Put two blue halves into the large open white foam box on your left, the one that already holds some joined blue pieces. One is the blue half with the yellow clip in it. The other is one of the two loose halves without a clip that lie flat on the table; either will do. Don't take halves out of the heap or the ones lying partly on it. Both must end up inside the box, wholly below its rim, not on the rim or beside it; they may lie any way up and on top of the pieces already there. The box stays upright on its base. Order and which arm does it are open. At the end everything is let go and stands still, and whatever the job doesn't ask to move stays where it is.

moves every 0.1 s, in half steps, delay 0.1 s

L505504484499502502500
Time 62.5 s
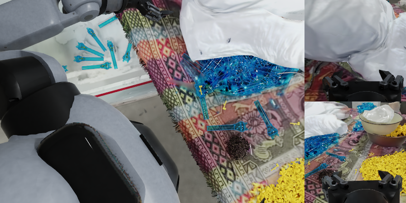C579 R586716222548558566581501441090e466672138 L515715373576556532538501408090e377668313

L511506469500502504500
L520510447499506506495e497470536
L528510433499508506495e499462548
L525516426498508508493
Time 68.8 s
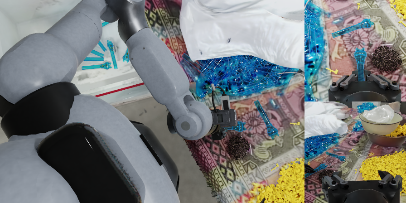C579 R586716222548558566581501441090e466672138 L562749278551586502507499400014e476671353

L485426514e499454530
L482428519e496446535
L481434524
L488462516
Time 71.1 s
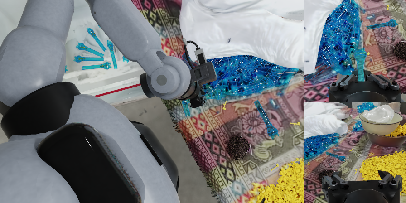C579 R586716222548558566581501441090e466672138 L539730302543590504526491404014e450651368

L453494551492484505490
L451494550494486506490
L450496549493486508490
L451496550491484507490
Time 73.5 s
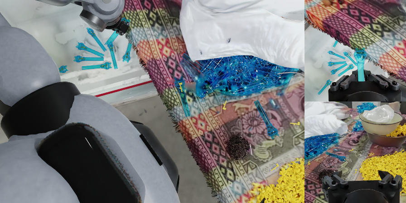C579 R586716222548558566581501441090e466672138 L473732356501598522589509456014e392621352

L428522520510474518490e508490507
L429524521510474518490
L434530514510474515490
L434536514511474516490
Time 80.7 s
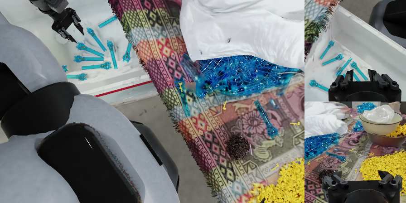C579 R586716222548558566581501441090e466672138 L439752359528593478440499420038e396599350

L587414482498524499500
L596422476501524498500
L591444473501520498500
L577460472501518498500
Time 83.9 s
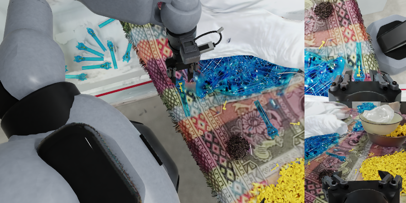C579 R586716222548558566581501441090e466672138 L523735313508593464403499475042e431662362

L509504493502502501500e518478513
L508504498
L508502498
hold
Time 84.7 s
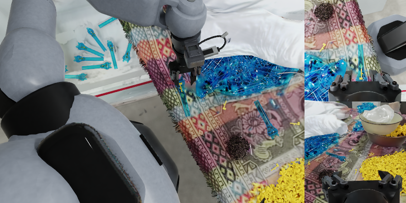C579 R586716222548558566581501441090e466672138 L525736311507593464403499476042e435660364

hold
hold
hold
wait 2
L499514495
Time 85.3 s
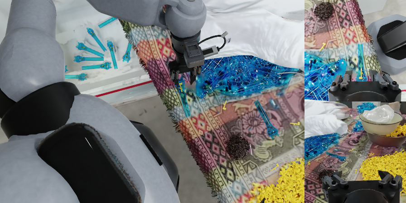C579 R586716222548558566581501441090e466672138 L525736312507593465403498476042e435660364

L499530490498502499500
L496546484
L497554482
L498548480500500500495
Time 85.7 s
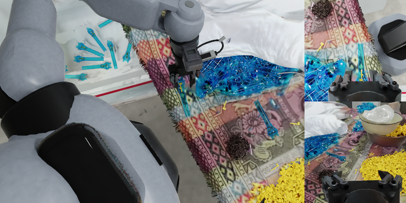C579 R586716222548558566581501441090e466672138 L525743310508593464403499476042e435662363

L499542483500500500495e508508498
L500530488500500500495e509502501
L500522493
L501514494
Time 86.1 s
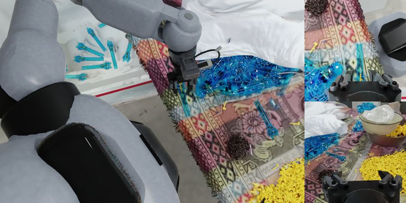C579 R586716222548558566581501441090e466672138 L525750307508593465403500476038e436663363

L501512494
L500508496500500500463
L499504497500500500463
L501502498500502500475
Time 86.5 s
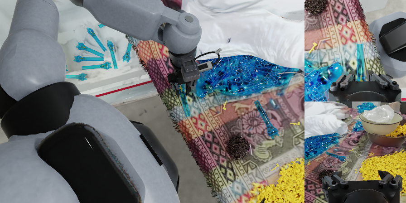C579 R586716222548558566581501441090e466672138 L525751307508593465403500476020e437664363

L501502498500502500486
L499502497499500502486
L498502499499500502486
L499484502
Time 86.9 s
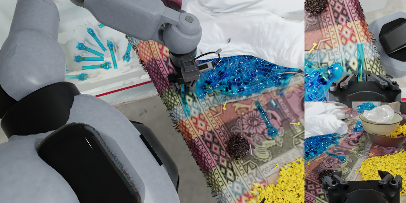C579 R586716222548558566581501441090e466672138 L525751307508593464403499476015e437664363

L497464505
L494442515
L490430524
L485432529
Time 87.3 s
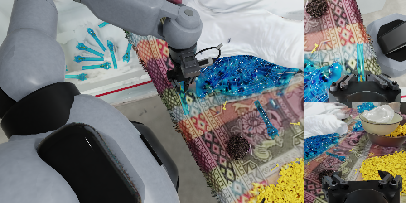C579 R586716222548558566581501441090e466672138 L523742309507593464403498476015e435660364

L484440530
L489464519
L499486506
L501496498
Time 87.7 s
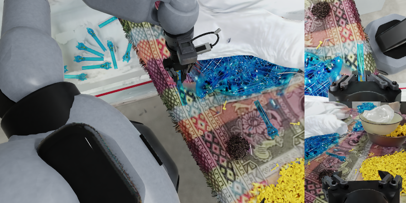C579 R586716222548558566581501441090e466672138 L521735313508593464403499476015e430655365

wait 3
L486490520500492500490
L472484539500482500490
L462484556501476498490
L459486557501476498490
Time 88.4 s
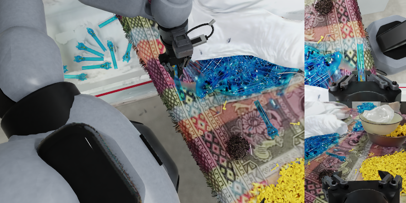C579 R586716222548558566581501441090e466672138 L516732319512593465406499466015e422650365

L455490560502474501490
L456494558502472501490
L455500560500470500490
L455504560500470500490
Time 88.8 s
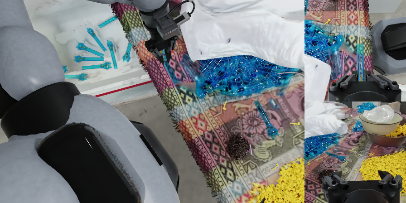C579 R586716222548558566581501441090e466672138 L508730330519593468414500449015e409639362

L449508558502466501490
L447510554501462503490
L437512547501466503490
L434512540501470503490
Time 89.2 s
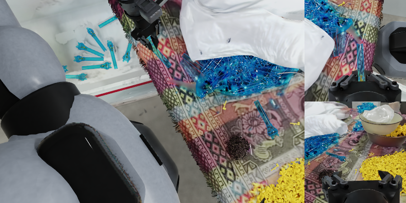C579 R586716222548558566581501441090e466672138 L499731341527593474430500429015e398625357

L430512535501472503490
L429512533499474502490
L428512531499476502490
L428512531501478503490
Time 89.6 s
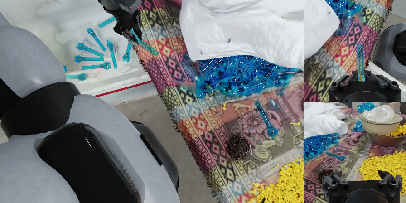C579 R586716222548558566581501441090e466672138 L486733347531593479444500417015e392612351

L426512530501478503490
L427512529499480502490e495436476
L424512529501478503490e502440478
L422514530501476503490
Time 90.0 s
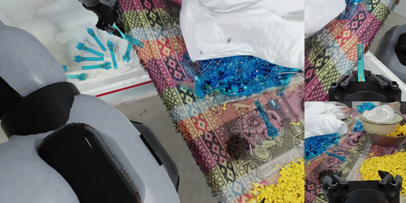C579 R586716222548558566581501441090e466672138 L475735352534592483456499410015e390602346

L424512527501476503490
L424516527501472503490
L428520527499472502490
L426528523498472503490
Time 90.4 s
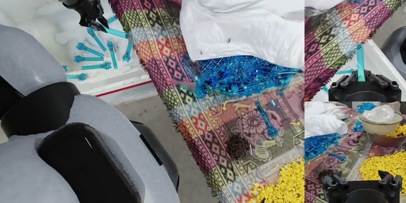C579 R586716222548558566581501441090e466672138 L460737358537592490475499403015e389593342

L428530527501470503490
L430536524501468503490
L431540522501468503490
L438546519499470502490
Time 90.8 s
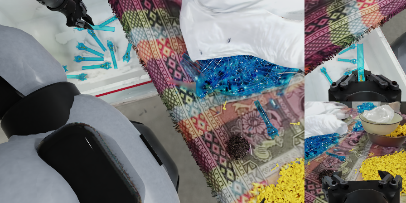C579 R586716222548558566581501441090e466672138 L450743362538593497494499400015e389592341

L441550516499472502490e513518524
L446556517499472502490e516526528
L446560512498472503490
L452564511499472502490
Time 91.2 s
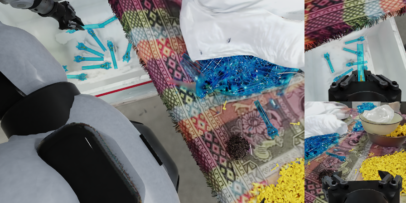C579 R586716222548558566581501441090e466672138 L439754366537593505518498402015e391598346

L456566511501472503490
L458568508501474503490
L463568508499474502490
L463570508499474502490
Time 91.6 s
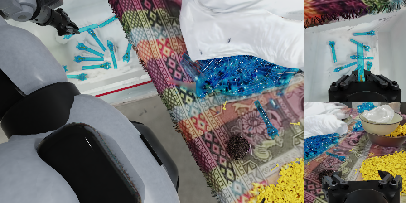C579 R586716222548558566581501441090e466672138 L433768368536593513537498407015e393608351

L463568511499474502490
L463568508499474502490
L462568510501476503490
L461568507501476503490
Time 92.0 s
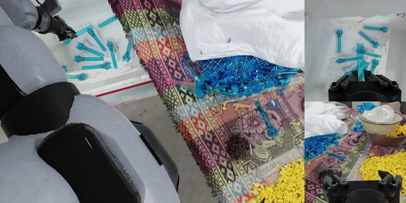C579 R586716222548558566581501441090e466672138 L428781371533593519554498416015e396620355

L462568510501476503490
L460568509501474503490
L462566510499474502490
L463566508499476502490
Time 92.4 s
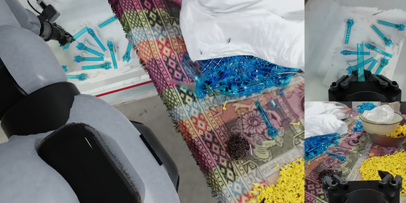C579 R586716222548558566581501441090e466672138 L422795372528593524569498428015e400633358

L463568511501476503490
L464568509501476503490
L464566509499476502490e504566486
L465566512499476502490e501566479
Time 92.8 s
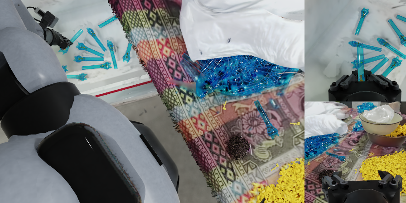C579 R586716222548558566581501441090e466672138 L416808374523593529581498442015e404647357

L464566514502476501490
L468566511502480501490
L471564510502484501490
L480540509501490503490
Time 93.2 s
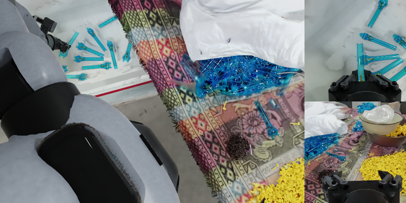C579 R586716222548558566581501441090e466672138 L412820376519593532589498454015e405658354

L483534509499494502490
L485534510500494500490
L485536505
L486530503
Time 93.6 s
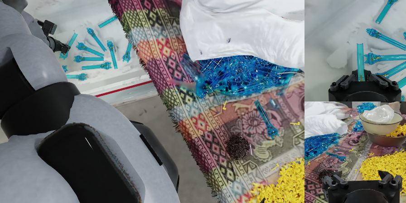C579 R586716222548558566581501441090e466672138 L409829377517593532591498458015e407667350

L489522507
L491518504502498501490
L493516503
L494512499
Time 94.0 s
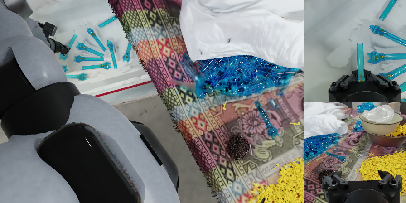C579 R586716222548558566581501441090e466672138 L408832378517593533591498459015e408672347

L495510501
L495512501
L495516501
L495510501
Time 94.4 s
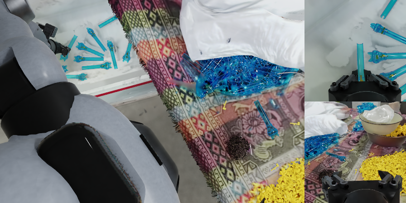C579 R586716222548558566581501441090e466672138 L408835378517593533591498459015e408675346

L495504501499500502520
L496500500499500502520
L497500501500500500517e491500495
L499500502500500500506e491500495
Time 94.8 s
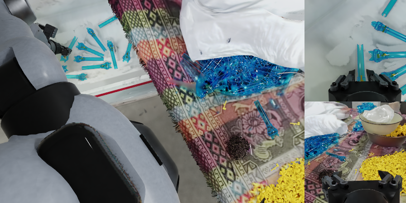C579 R586716222548558566581501441090e466672138 L408836378517593532591498459032e409676345

L495500501
hold
hold
hold
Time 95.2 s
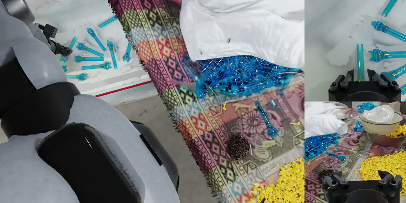C579 R586716222548558566581501441090e466672138 L407836378516593533591498459034e408676344

hold
hold
hold
hold
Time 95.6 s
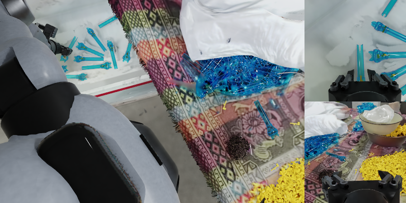C579 R586716222548558566581501441090e466672138 L407836378516593533591498459034e407675345

hold
L500478500
L503456499
L509432501500500500507
L517422491499500497507
L526404488499500497517
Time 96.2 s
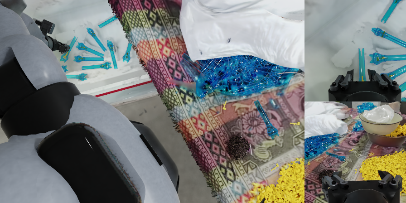C579 R586716222548558566581501441090e466672138 L407826379515593533591500459037e405664350

L530390485498500499513
L537382485497500498521
L538384483498500496515
L535384484499500497521
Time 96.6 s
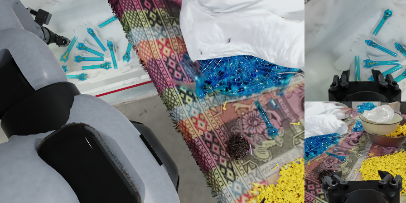C579 R586716222548558566581501441090e466672138 L411803378515593533591500459058e400642356

L535384484499500497514
L535394488498500496518
L532408489497500498511
L526430492498500499512
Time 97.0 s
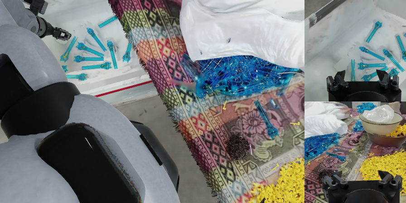C579 R586716222548558566581501441090e466672138 L415781376515593533591499459080e398621356

L523444493501500498507e510446499
L513472494e512472503
L506492494
L502500497
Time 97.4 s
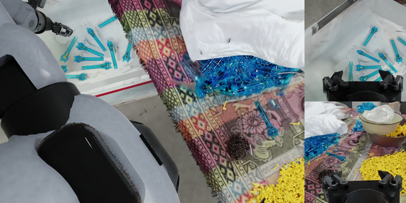C579 R586716222548558566581501441090e466672138 L418772376516593533591499459089e399611356

hold
hold
hold
hold
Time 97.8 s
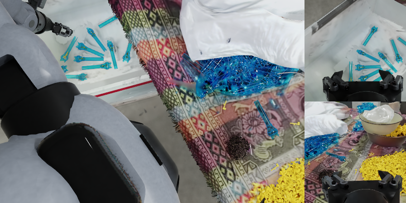C579 R586716222548558566581501441090e466672138 L418772376516593533591499459089e399611356

hold
hold
hold
hold
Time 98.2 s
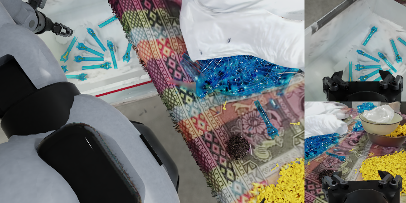C579 R586716222548558566581501441090e466672138 L418772376516593533591499459089e399611356

hold
hold
hold
hold
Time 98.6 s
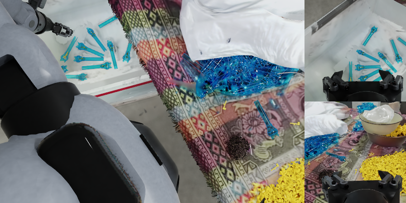C579 R586716222548558566581501441090e466672138 L418772376516593533591499459089e399611356

done
